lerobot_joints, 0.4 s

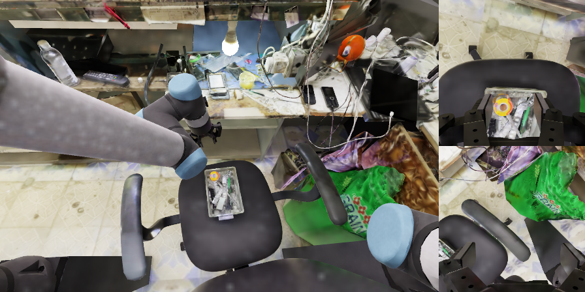R joints -203 -116 116 -89 -91 17, 325 -474 314, -3 -1 -100, -64 -76 2, 85. L joints -236 -53 112 -159 -94 -68, 433 46 -43, 4 -18 -98, 21 -96 19, 43. Camera 53 38 561, 51 -5 -86, -5 -100 3
{"right_j1.pos": -203.0, "right_j2.pos": -115.9, "right_j3.pos": 116.0, "right_j4.pos": -88.5, "right_j5.pos": -91.0, "right_j6.pos": 16.9, "right_grip.pos": 100, "left_j1.pos": -235.6, "left_j2.pos": -52.8, "left_j3.pos": 112.0, "left_j4.pos": -159.2, "left_j5.pos": -94.0, "left_j6.pos": -68.3, "left_grip.pos": 51}

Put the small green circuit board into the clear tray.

{"right_j1.pos": -203.0, "right_j2.pos": -115.9, "right_j3.pos": 116.0, "right_j4.pos": -88.5, "right_j5.pos": -91.0, "right_j6.pos": 16.9, "right_grip.pos": 100, "left_j1.pos": -227.1, "left_j2.pos": -61.8, "left_j3.pos": 107.1, "left_j4.pos": -142.7, "left_j5.pos": -102.5, "left_j6.pos": -86.0, "left_grip.pos": 50}
